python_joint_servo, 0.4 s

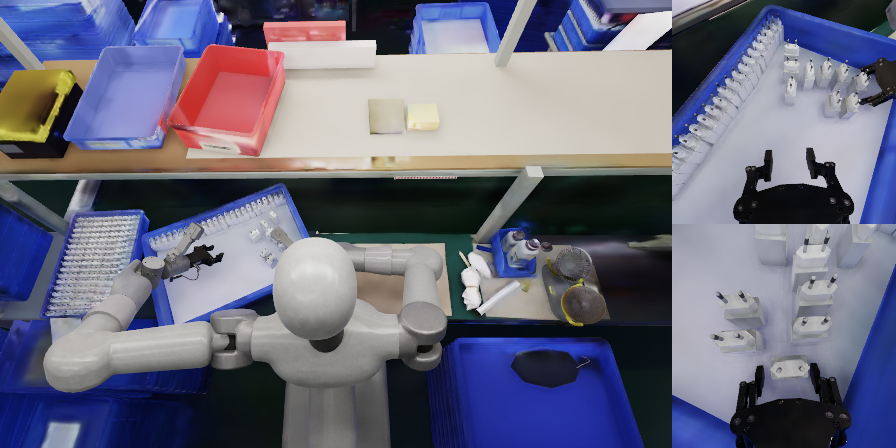R joints 57 8 -92 -90 91 38 -43, 368 170 28, 35 45 -82, 78 -62 0, 56. L joints -24 111 64 -106 -75 -3 -29, 345 416 154, 57 -41 -71, -58 -81 0, 42. Camera -155 -43 1313, 46 2 -89, 0 -100 -2
right.servo_j([0.987, 0.148, -1.607, -1.574, 1.592, 0.661, -0.751])
right.gripper.move(0.056)
left.servo_j([-0.421, 1.939, 1.120, -1.859, -1.306, -0.060, -0.511])
left.gripper.move(0.042)

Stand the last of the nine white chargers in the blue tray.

right.servo_j([1.044, 0.213, -1.500, -1.771, 1.784, 0.753, -0.940])
right.gripper.move(0.057)
